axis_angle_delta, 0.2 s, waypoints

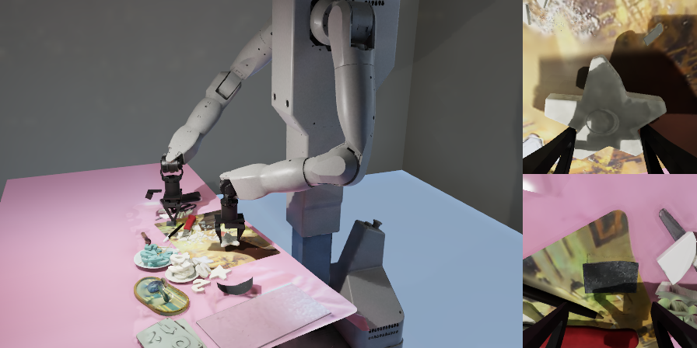R 489 -238 45, 1 2 -100, -26 -97 -2, 75. L 339 35 38, 1 0 -100, -98 18 -1, 59. Base. Head 0 66. Camera 766 1592 878, -31 -89 -34, -94 33 0

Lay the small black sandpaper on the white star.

right rotation: -0.60 -0.51 0.62 0.1; gripper: 7.5
left position: -0.2 0.0 -0.1; rotation: 0.12 0.99 0.00 0.1; gripper: 1.9
